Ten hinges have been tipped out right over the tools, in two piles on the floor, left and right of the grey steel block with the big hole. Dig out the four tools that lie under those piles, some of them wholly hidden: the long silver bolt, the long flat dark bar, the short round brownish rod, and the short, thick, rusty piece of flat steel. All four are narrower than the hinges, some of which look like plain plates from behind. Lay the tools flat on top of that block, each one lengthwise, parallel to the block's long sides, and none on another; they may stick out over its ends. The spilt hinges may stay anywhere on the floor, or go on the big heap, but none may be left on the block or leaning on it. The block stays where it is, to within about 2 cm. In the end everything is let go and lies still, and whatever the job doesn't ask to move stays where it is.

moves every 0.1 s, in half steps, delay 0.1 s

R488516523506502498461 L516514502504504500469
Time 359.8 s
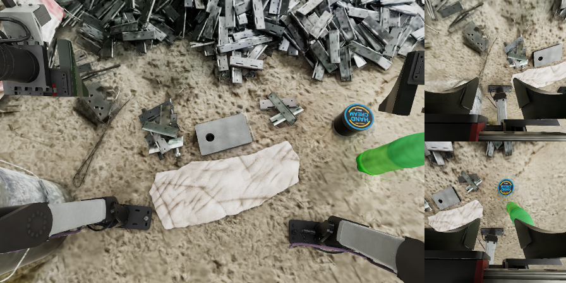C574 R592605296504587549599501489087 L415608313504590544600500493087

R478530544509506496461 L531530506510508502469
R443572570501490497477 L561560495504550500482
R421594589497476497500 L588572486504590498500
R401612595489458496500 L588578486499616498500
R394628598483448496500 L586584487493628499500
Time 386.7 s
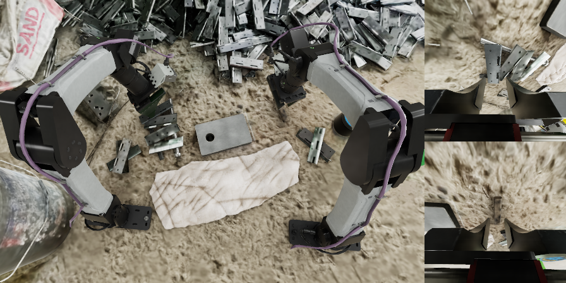C574 R553675331495598517595500530036 L443673327530595492548478415051

R500538496 L501532508
R498518501 L503516518508500499500
R496506511 L505508522508498499500
R497502508 L503508518508498499500
R498504505 L503508518508498499500
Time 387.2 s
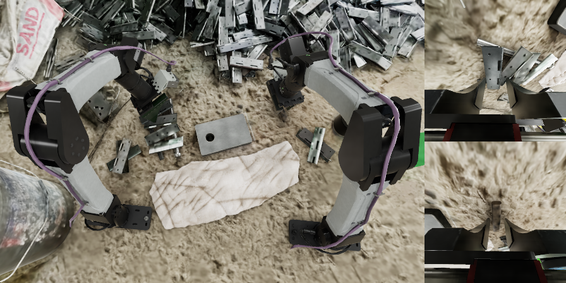C574 R553679330495598517595500530036 L443676326529595490548477415051

R497504503 L503506518508498499500
R497504503 L502506514
R498504501 L501504508
L501504502
hold
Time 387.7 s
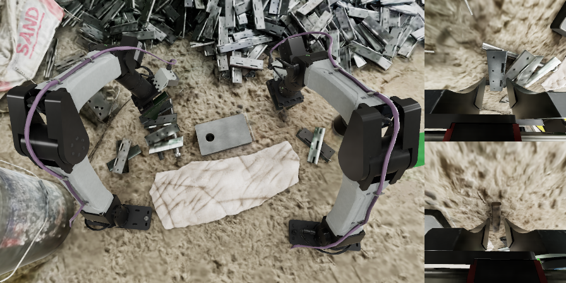C574 R553679331495598517595500530036 L443676328530595494548480414051

hold
hold
hold
hold
hold
R500498504500500500464 L500502500498500501460
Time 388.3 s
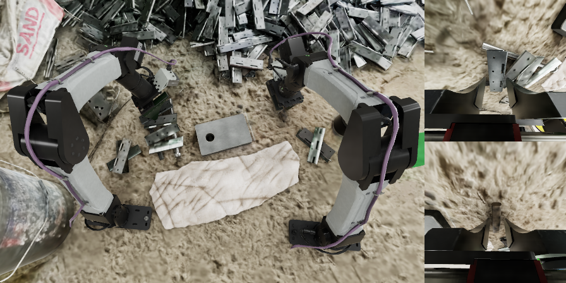C574 R553679331495598517595500530036 L443677328530595494548480415051

R498498505500498500464 L500504500500500500460
R499492498497498499482 L497496493496502502465
R501486491495498498481 L496488485494500502464
R504450483493488499481 L490452482493502505464
R505412476491480499490 L485416480493502509490
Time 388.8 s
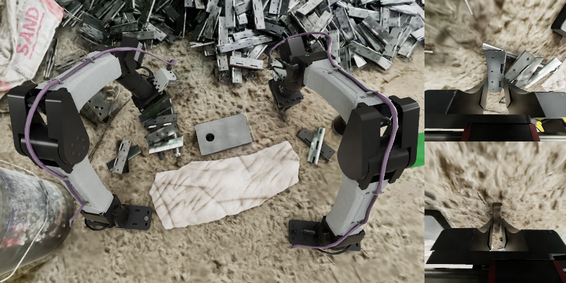C574 R553679330495599516595500532020 L443677328530595494548479415037

R487374471494442501490 L499396513498504516490
R470348465496406502490 L513390551507508521490
R440358456499382503490 L535418581512512523490
R416376447503372503490 L541460585509512527490
R402418435499370503490 L537492580509512527490
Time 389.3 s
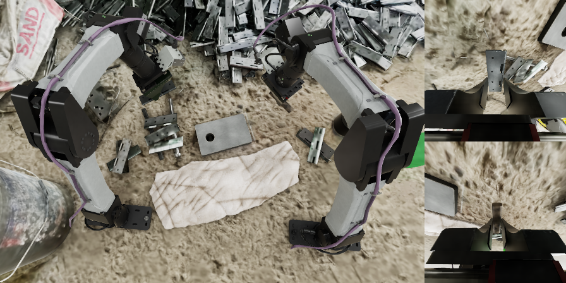C574 R545661330488599511567500575019 L451662343525597500543489411037

R401450432496370502490 L531498582513510525490
R394468437499372503490 L537506602528512520490
R388480442499376503490 L546514626541514515490
R395506458502400504490 L531542593530514515490
R406532475502424504490 L519564568522512515490
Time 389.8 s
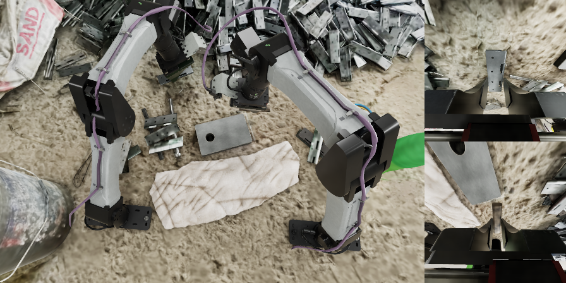C574 R519658321482598500493499600020 L464669361518598511536503407037

R453546488498458501490 L500548539516508513490
R486546502498484501490 L491526530517504508490
R504524505 L486504523514504507520
R508510503 L488482523515504504520
R507502501 L488428514515506500518
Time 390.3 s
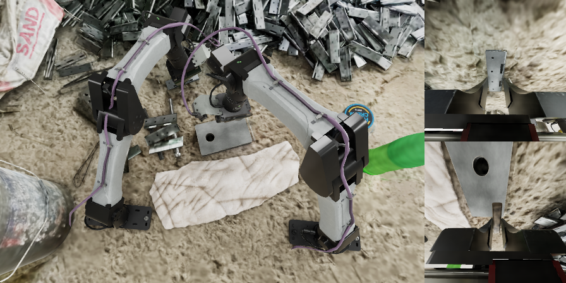C574 R512665319482598496475500597020 L464681363514598510534505406054

R509500501 L491390493511508495500
R510500498 L473354462505516491500
R511500495 L456322434499522487500
R509500496 L449342428505524482500
R507500495 L447386427510524483500
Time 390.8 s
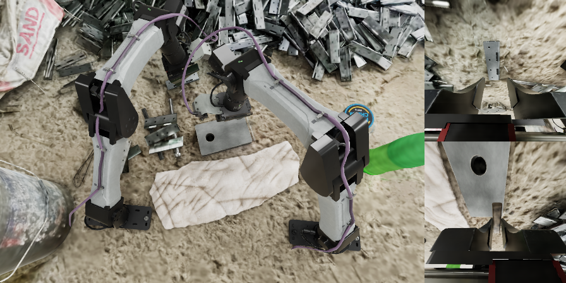C574 R513666320482598496476500597020 L463663356520598509526504404055

R502498495 L438440407503526486500
R502498495 L442466405504530485500
R502498495 L440476395505532482500
R501496497 L434476387507532482500
R501496497 L440494411511526484500
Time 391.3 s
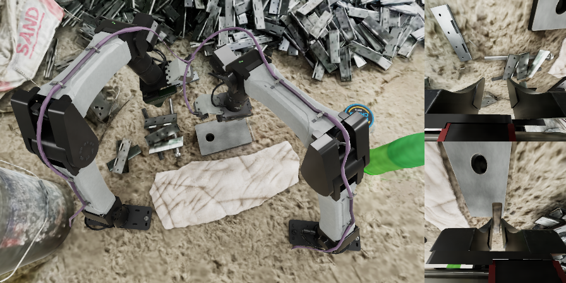C574 R513666319482598495476501597020 L449662328526596494513491401055

R501496497 L450518434512520486500
R501496497 L474538470508512492500
R501496497 L492544492505508496500
R501496497 L502520514509504496500
R501496497 L503506518509504496500
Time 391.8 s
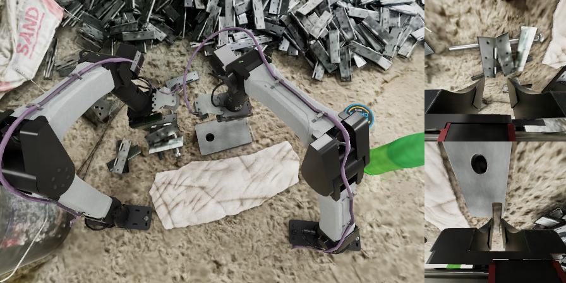C574 R513666319482598495476501597020 L443669317529595491507488401055

R501496497 L500500515507502497500
R501496497 L498498510
R502496499 L496498506
L495498504
L497498503
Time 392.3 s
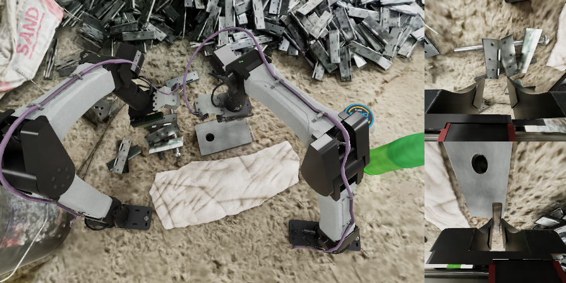C574 R513666319482598495476501597020 L444669318530595493506491401055

hold
hold
hold
hold
hold
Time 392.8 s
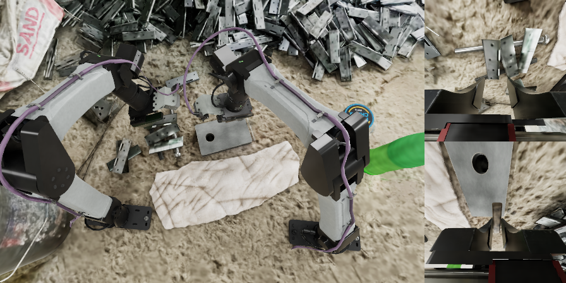C574 R513666319483598494476501597020 L444669318530595493505491401055

hold
R495518513504498500490 L506498508499498483500
R491538525507498501490 L513496516497498467500
R495550518504498500490 L511520519498496470500
R497560508502500499490 L509542520499498483500
R499552507 L510550509499502494500
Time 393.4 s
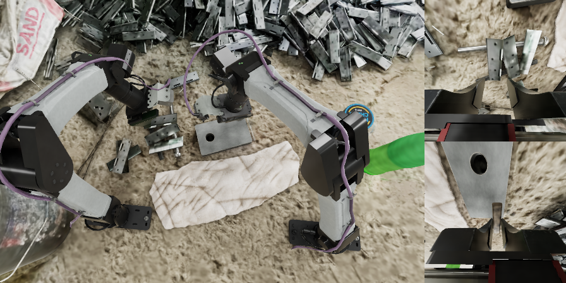C574 R513668319482598495475501597020 L443670320541591493507489401055

R496538511 L507550495497502497500
R492526517 L505532496
R493524514 L504516500
R495524513 L506506504
R496524511 L505504502
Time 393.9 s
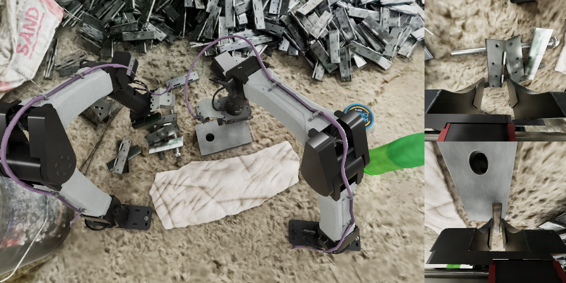C574 R513671319482598495475501597020 L443677320542590492506488401055

R497524508 L504504500
R500522504 L504504498
R501516502 L504504498
R501506502 L502504499
hold
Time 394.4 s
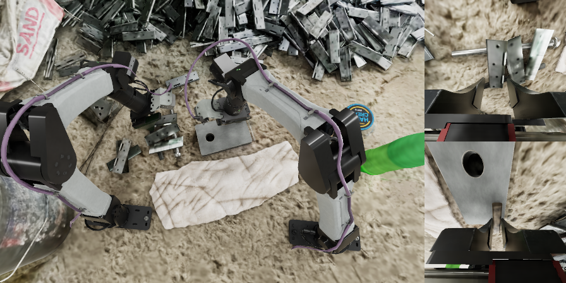C574 R513674320482598495475500597020 L444677320542590492506488401055

hold
hold
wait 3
R504502500499500498514 L502502499501500502460
R505506502499502498512 L502504499499500503460
R508500494497502497511 L499498492497498503461
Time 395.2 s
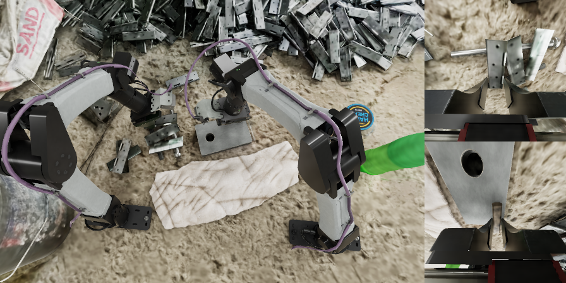C574 R513674320482598495475500597031 L444677319543590491506487401036

R512492486493502494500 L496490485493498505465
R515448485492514497500 L493454483493496509464
R519404483493526499500 L490416482492492512464
R548370501498564505500 L504396524496486521490
R583354510501596513500 L519388568503480527490
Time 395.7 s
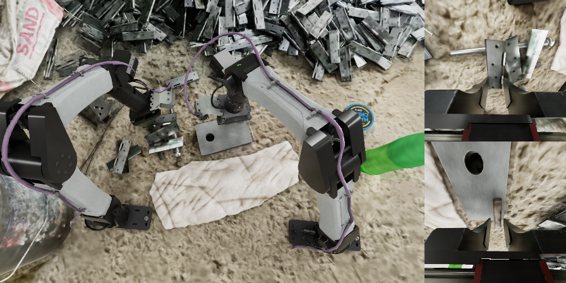C574 R514667321483598496484501599031 L444671321540591490508486401036

R631380522506622515500 L537420606507476532490
R652406535513634516500 L540468613503472533490
R667442528511634515500 L533504597497472534490
R665466529510632513500 L528506586497474534490
R647474528510604509500 L526500585504476529490
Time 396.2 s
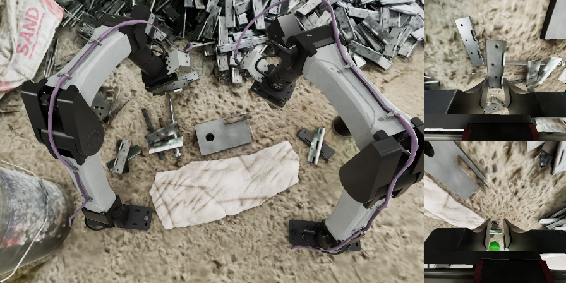C574 R547654326481597513561501579031 L456665348529596501519496402036

R628470525511578506500 L526498587510478524490
R583470521511540506500 L522518577515480520490
R550474515509514507500 L520540567517482514490
R518476512511502504500 L506542534512486512490
R501476508511498504500 L501532523512490508490
